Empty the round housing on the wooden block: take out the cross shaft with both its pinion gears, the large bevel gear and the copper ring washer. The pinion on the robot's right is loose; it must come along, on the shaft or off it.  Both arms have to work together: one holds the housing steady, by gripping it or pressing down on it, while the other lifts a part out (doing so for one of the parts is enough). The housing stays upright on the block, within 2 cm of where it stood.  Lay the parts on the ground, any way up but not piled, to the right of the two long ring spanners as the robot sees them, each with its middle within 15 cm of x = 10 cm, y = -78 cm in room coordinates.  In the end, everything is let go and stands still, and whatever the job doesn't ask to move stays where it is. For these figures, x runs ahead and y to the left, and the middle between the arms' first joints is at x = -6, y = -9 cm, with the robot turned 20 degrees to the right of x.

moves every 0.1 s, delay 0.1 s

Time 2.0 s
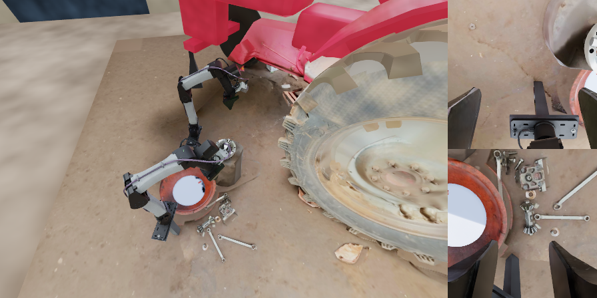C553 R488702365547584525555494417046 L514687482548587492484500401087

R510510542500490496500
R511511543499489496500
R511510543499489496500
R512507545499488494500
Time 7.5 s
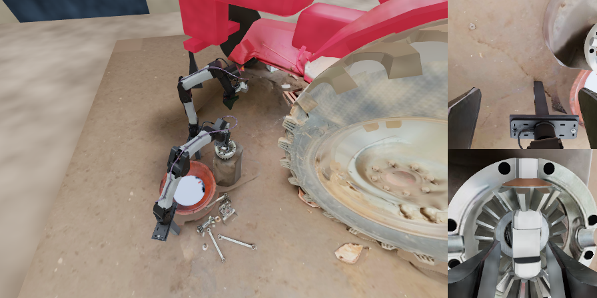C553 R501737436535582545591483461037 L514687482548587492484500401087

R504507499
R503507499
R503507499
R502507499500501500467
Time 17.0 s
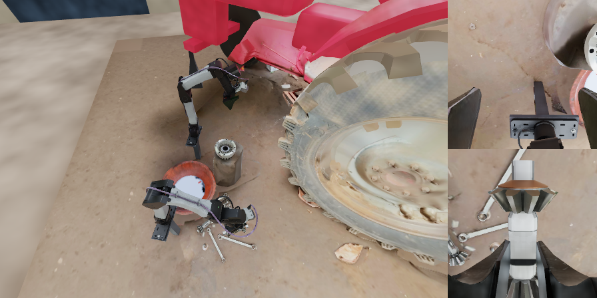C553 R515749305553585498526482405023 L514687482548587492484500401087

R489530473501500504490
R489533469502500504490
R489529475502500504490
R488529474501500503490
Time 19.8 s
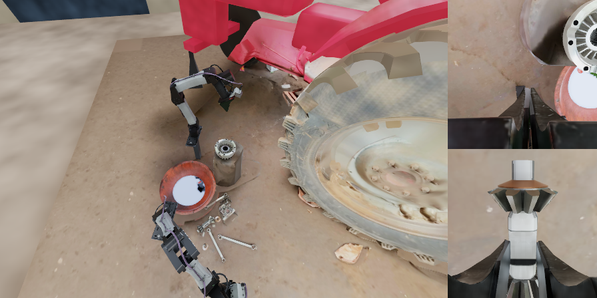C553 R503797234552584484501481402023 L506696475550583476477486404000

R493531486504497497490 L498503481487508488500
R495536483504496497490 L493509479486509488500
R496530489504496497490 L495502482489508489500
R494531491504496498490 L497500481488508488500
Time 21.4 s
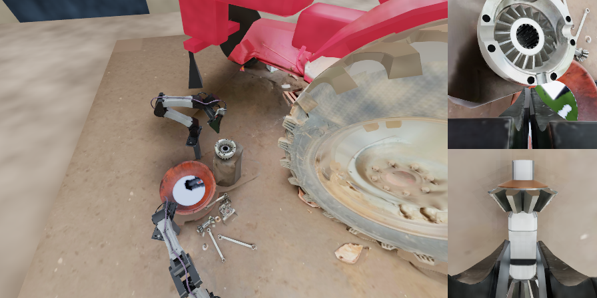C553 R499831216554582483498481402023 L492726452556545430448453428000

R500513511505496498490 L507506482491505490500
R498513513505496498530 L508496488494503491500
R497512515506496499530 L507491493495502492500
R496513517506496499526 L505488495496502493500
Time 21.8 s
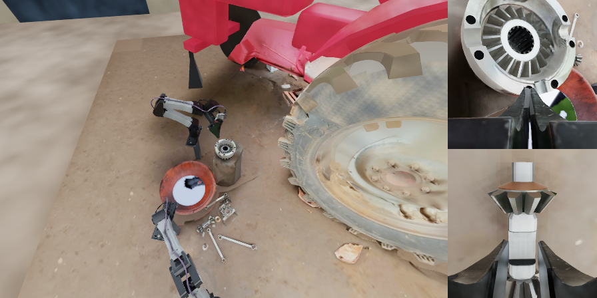C553 R501830213556580480498477403038 L493730449556539427445452432000

R488520526510497502500 L502491495497502495500
R484524532512497504500 L500493495497503496500
R483525531512498505500 L499494496497503497500
R482524529511499506500 L499495496498503498500
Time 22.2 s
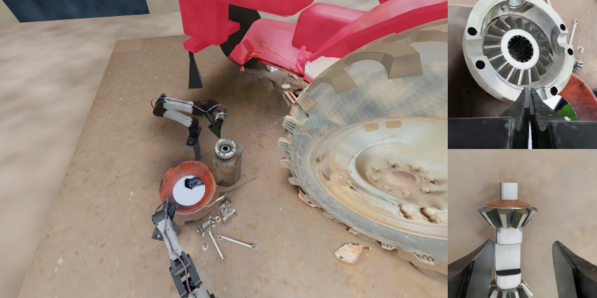C553 R503828212560577480499475403052 L494728448557536427443453432000

R480512526510500506500 L499497497
R480498522508500505500 L499498498
R481479517505500503500
R486459510503501502500
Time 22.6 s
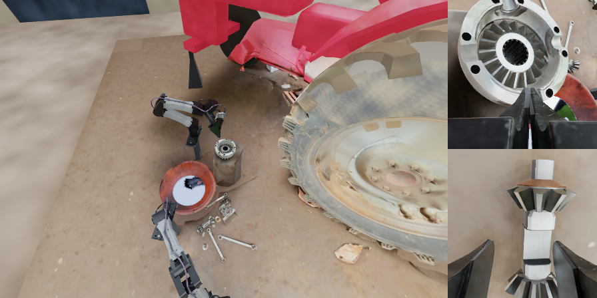C553 R498832218558580485501481402053 L494727447556534425441453434000

R490455508503501501500
R498456502
R503458495
R505459492
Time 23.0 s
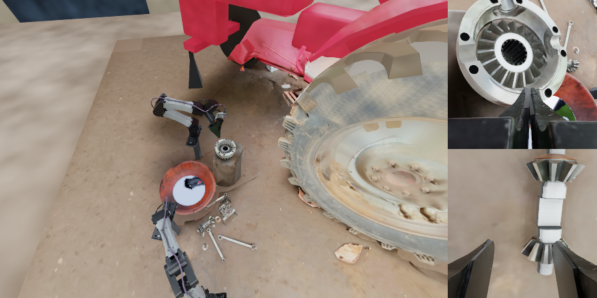C553 R493823223556582489502485401053 L494727447556534425441452435000

R505462492
R505465492
R504469493
R504471494
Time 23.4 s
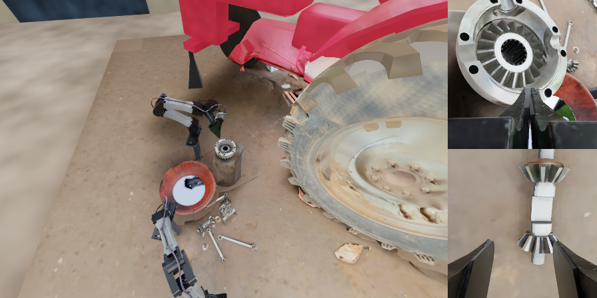C553 R494818222556582489502485401053 L494727447556534425441452435000

R504471494
R504470493
R505470492
R505472492
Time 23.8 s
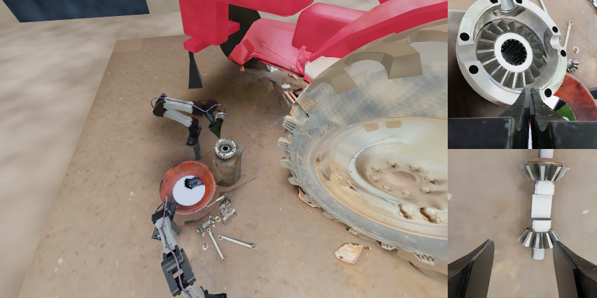C553 R494815223556582489502486401053 L494727447556534425441452435000

R505476493
R504479494
R504480494
R504479493
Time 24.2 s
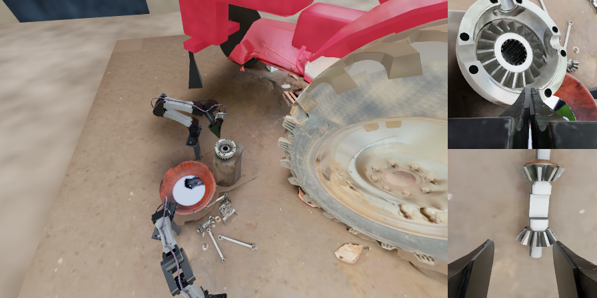C553 R494814223556582489502486401053 L494727447556534425441452435000

R504479493
R504481493
R503487494
R501496499
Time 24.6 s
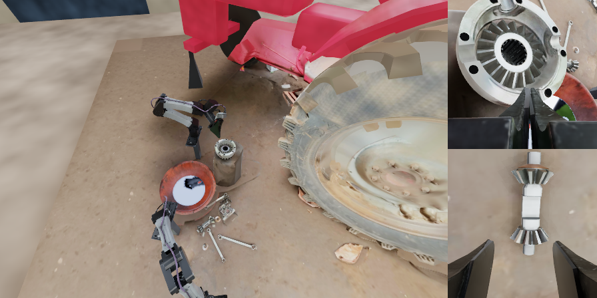C553 R495809221557581487501484401053 L494727447556534425441452435000

R499503502
R498504502
R499504501
R499503501
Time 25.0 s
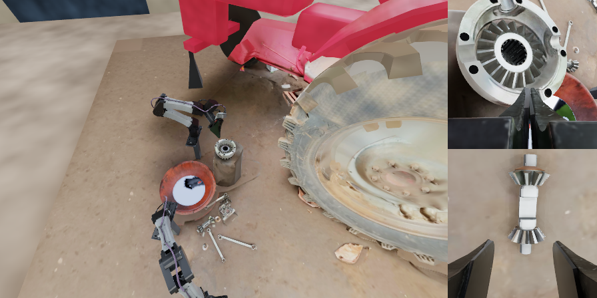C553 R495808220557581487501484401053 L494727447556534425441452435000

R499503501
R499503501
R499503501
R499503500
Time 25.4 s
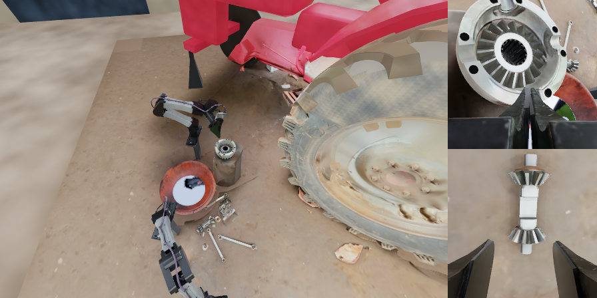C553 R495808220557581487501484401053 L494727447556534425441452435000

R499503500
R499503500
R499503500
R499503500
R499503500
R500502500
R500502500
R500502500
R501487507500501500485
R503471513500501500485
R508454528499503500491
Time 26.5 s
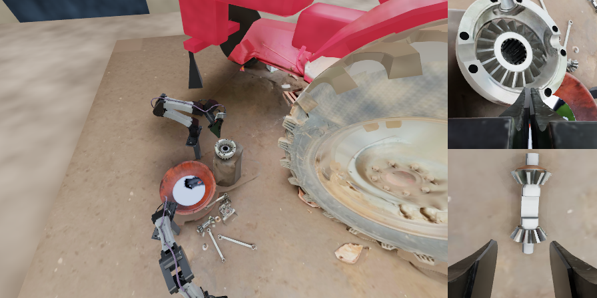C553 R493809224555583489500487401038 L494727447556534425441452435000

R517434532496505498500
R527426538493506496500
R531429540492507495500
R527438542493508495500
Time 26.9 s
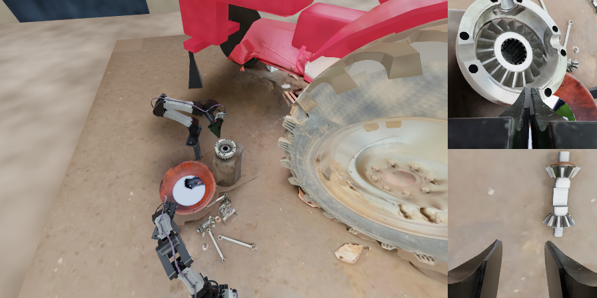C553 R496795237554583488498487401038 L494727447556534425441452435000

R521443544494509496500
R519445545494509496500
R519443545494509496500
R519444546494509496500
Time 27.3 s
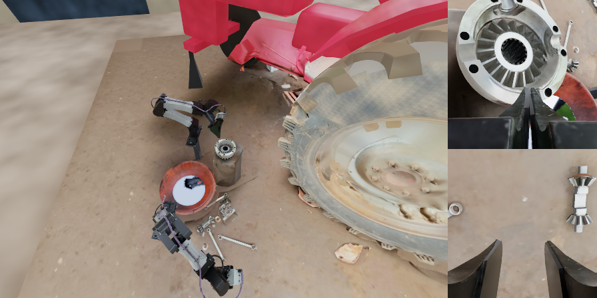C553 R502778256554582483493484402038 L494727447556535425441452435000

R515446549495509496500
R509451554497509498500
R505455556498508499500
R503462549498507500500
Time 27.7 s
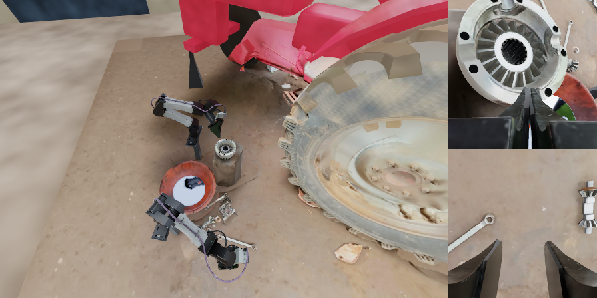C553 R509764272557579479490481402038 L494727447556535425441452435000

R499468541498507500500
R497473536498507501500
R495479524498507501500
R497477525498505500500
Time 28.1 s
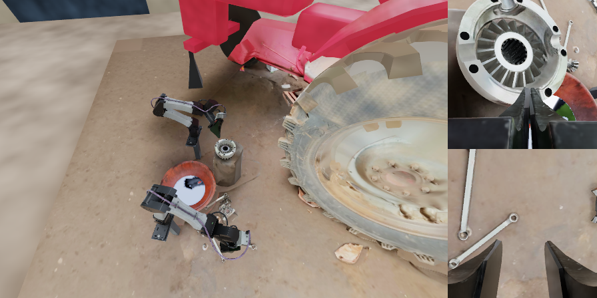C553 R511756287556580478488481403038 L494727447556535425441452435000

R499474527498504499500
R502468533497503497500
R505469526497503496500
R507466525497503495500
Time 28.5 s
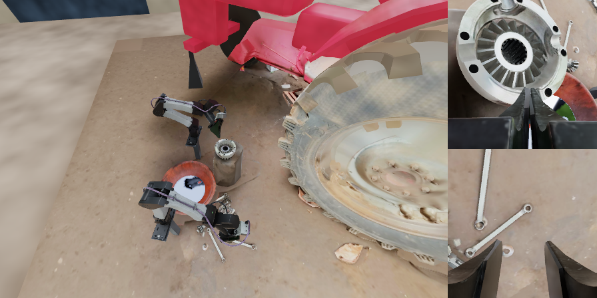C553 R510753298554581478488481402038 L494727447556535425441452435000

R507465526497503495500
R507463532496503495500
R506467527497502495500
R505467526497502495500
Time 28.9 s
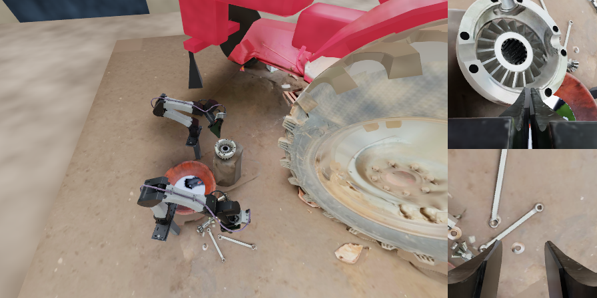C553 R512747311555581478490480402038 L494727447556535425441452435000

R503468526497503496500
R504465532497502495500
R505468528497501495500
R503469527497501495500
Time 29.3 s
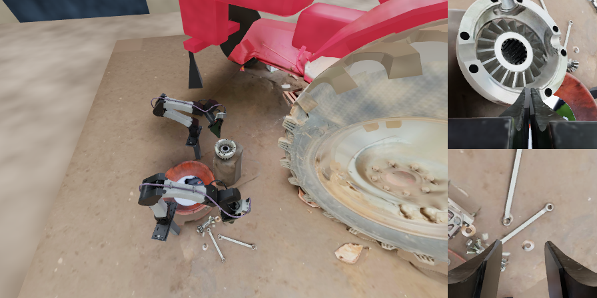C553 R513742321555580479492480402038 L494727447556535425441452435000

R501469528497501495500
R502468534497501495500
R502472528498500495500
R502474527498501496500
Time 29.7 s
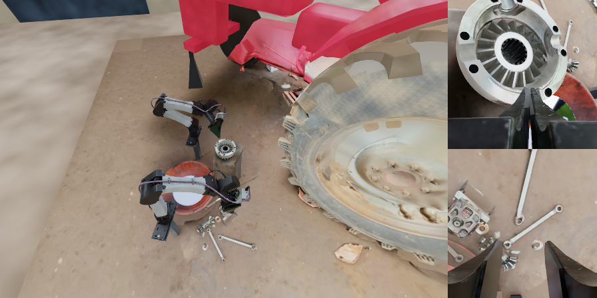C553 R513737333558579480495480402038 L494727447556535425441452435000

R500477527497501497500
R501476533497500497500
R501482529497499498500
R499487528497499499500
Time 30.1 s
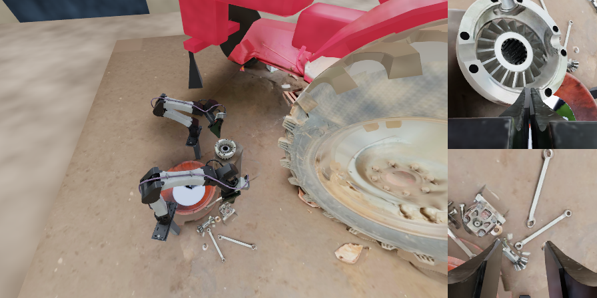C553 R513730344561578483497480402038 L494727447556535425441452435000

R498489528496499500500
R499486535496498499500
R500487529497498498500
R499487528497498498500
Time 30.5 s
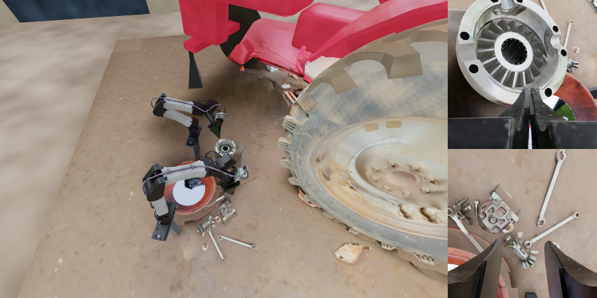C553 R513728356561578486503480402038 L494727447556535425441452435000

R498488529497498499500
R499486536496497498500
R498489530497497498500
R497490529496497499500
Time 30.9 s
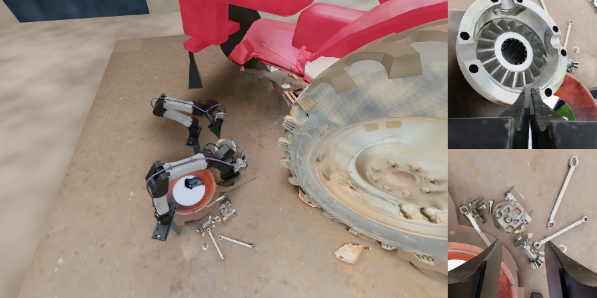C553 R512726365562578488507480402038 L494727447556535425441452435000

R497490529496497499500
R499489537496495498500
R497492530497496498500
R495493530497495498500
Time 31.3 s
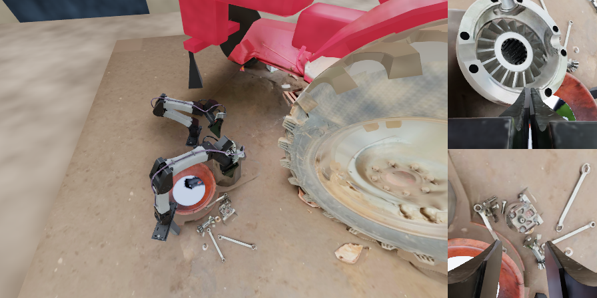C553 R512724377563578492513480403038 L494727447556535425441452435000

R496493530496495498500
R497491538497494498500
R497493531497495498500
R495495531497494498500
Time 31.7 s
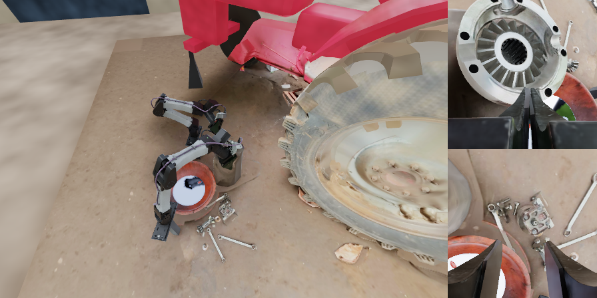C553 R510722389563577497521480404038 L494727447556535425441452435000

R494496531496494498500
R495495538497492498500
R495496532497493498500
R493497531496492498500
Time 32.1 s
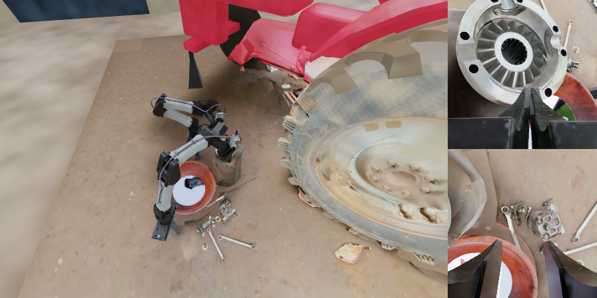C553 R508721402564577503529480406038 L494727447556535425441452435000

R493498532496491499500
R493498540496489498500
R493500532496490499500
R493506531495490499500
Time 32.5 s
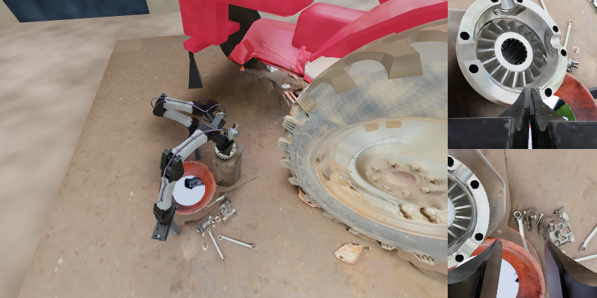C553 R507721414564576509536480409038 L494727447556535425441452435000

R495511531495491500500
R497513535496491499500
R496511525496492500500
R495513519496494500500
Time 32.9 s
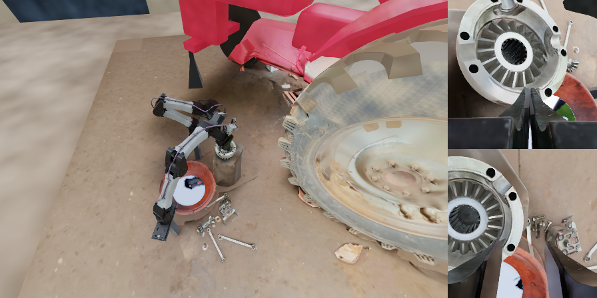C553 R506724423564576512542479412038 L494727447556535425441452435000

R498512515497495500500
R501511517498496499500
R500513517497496499500
R499511515497496499500
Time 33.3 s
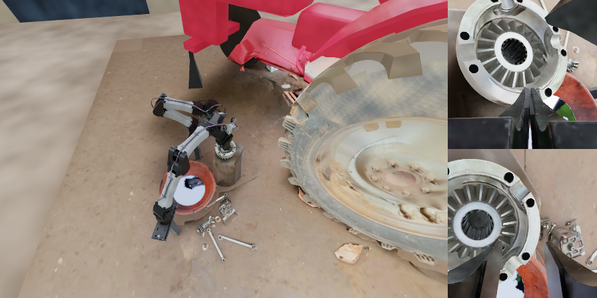C553 R507728427563576512543479412038 L494727447556535425441452435000

R498509511497496499500
R498507509497496499500
R499507509498497499500
R500508510498497499500
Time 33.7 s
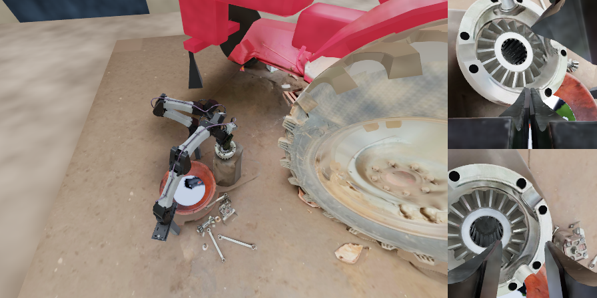C553 R507730429563577513544478413038 L494727447556534425441452435000

R499510511498497499500
R499508510498497499500
R498505508498497499500
R498502507498497499500
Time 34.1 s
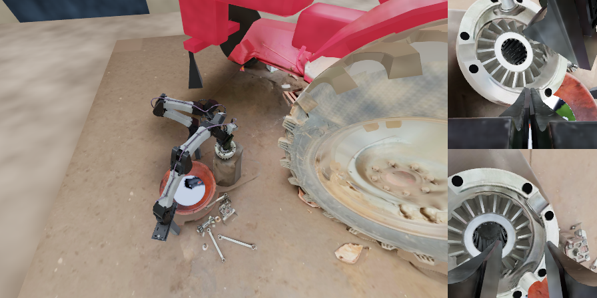C553 R508732430563577512544478413038 L494727447556534425441452435000

R498501506498497499500
R497502505498497499500
R497504503497497499500
R497504503497498500500
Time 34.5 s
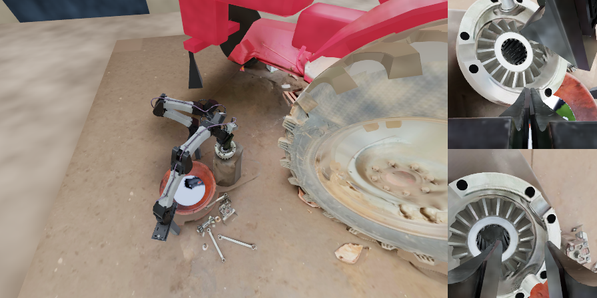C553 R508731431563576513545478413038 L494727447556534425441452435000

R498504501
R500503499
R500500497
R501497498
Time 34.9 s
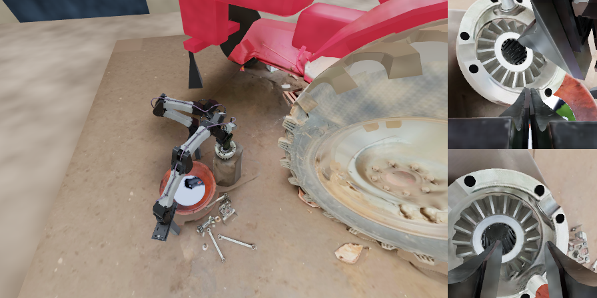C553 R507733432562577513547477415038 L494727447556534425441452435000

R501497498
R501497498
R502497499
R502497499
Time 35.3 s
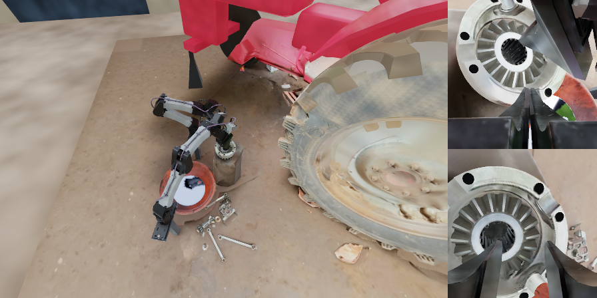C553 R507733432562577512547476415038 L494727447556534425441452435000

R502497500
R502497500
R502497500
R501498500
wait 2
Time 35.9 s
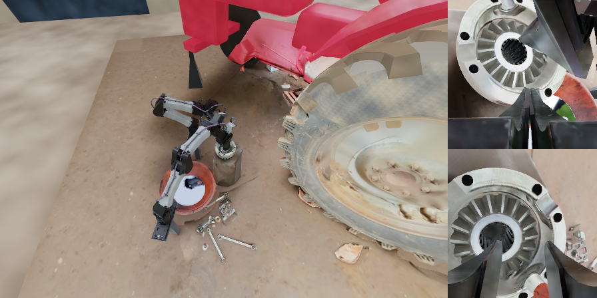C553 R507733432563577512546476415038 L494727447556534425441452435000

hold
R502502498 L500503499
R503505497499500501500 L500505498
R503508497 L501508497
R502509499498500502500 L501510497
R502512498 L502512499
R503515498 L501514500
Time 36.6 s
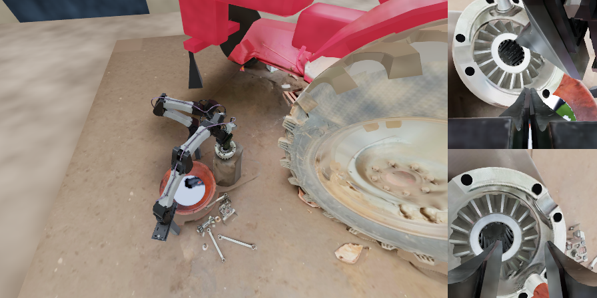C553 R507733432563577512546476415038 L493728446555534424440453435000

R502519496 L501515501
R502521495 L501514501
R504520495 L501513500
R506513497 L501513500
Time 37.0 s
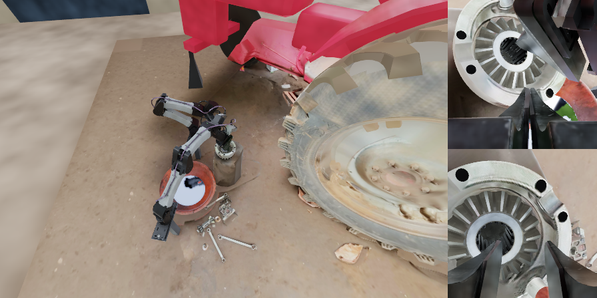C553 R506738431561579509547474416038 L493729446556534424440453435000

R507507499503500499500 L501514500
R508501500504500498500 L501514501
R506498500504499498500 L500514501
R503497498503499499500 L500515500
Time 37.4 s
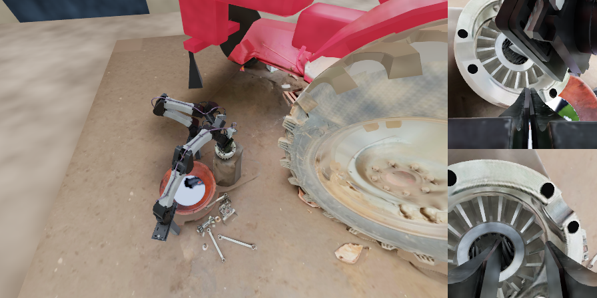C553 R508744430561579508546473415038 L494731446556534424440454435000

R501497498503499500500 L500515501
R501499498 L500516501
R501501499 L500515501
R501503499 L499516502
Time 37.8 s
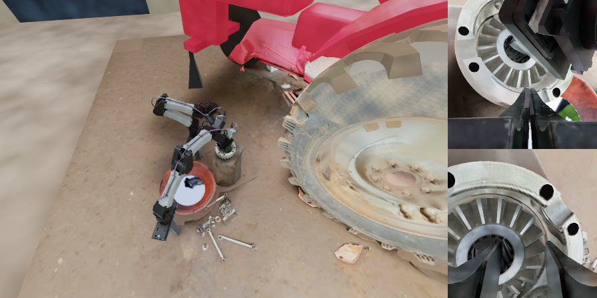C553 R508744430562578509546474415038 L494733446556534424440454435000

R500505500 L499515502
R500507501 L498515502
R500508501 L498515502
R499510502 L498515503
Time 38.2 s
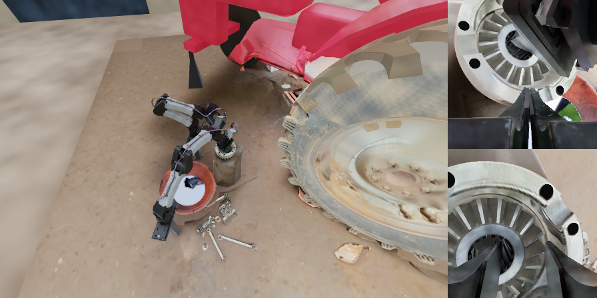C553 R508744430562578509546474415038 L493734446556534424440453435000

R499510502 L498513503
R499510502 L498512502
R499510502 L498512501
R499510502 L497512501
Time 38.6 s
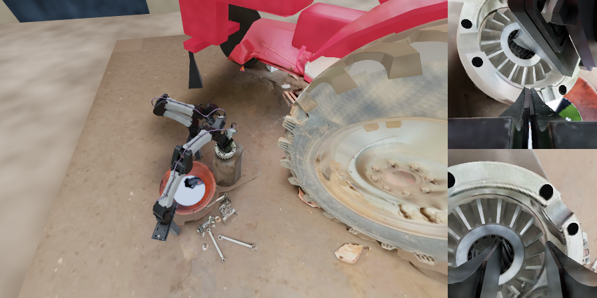C553 R508744430562578509546473415038 L494735446556534425440453435000

R499510502 L497512501
R499510502 L497512501
R499510502 L497511501
R499510502 L496511502500500503500
